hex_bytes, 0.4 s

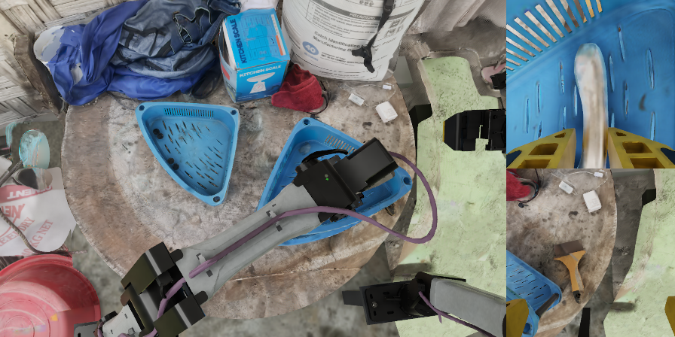R 424 530 265, -3 89 46, 100 0 8, 94. L 216 666 198, 37 88 31, 48 10 -87, 21. Camera 832, 6 94 33, 100 -7 0

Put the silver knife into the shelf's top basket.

8008008008008008000007F1805816803807804FFF
